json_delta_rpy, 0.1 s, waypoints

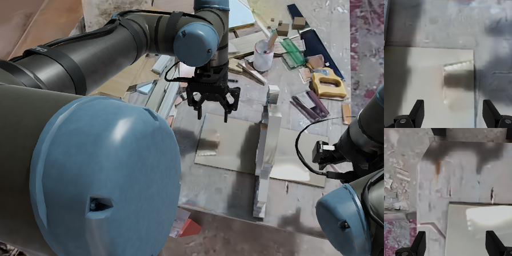R 355 -187 141, 2 0 -100, -5 100 0, 70. L 456 130 103, -39 -2 -92, -5 100 0, 70. Camera 77 5 758, 44 23 -87, 25 -96 -13

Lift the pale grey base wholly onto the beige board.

{"right": {"position": {"x": -90.7, "y": 32.2, "z": -12.3}, "rotation": {"roll": 1.0, "pitch": -15.0, "yaw": 0.0}}, "left": {"position": {"x": 95.8, "y": -20.5, "z": -3.0}, "rotation": {"roll": -0.3, "pitch": 14.4, "yaw": 0.1}}}
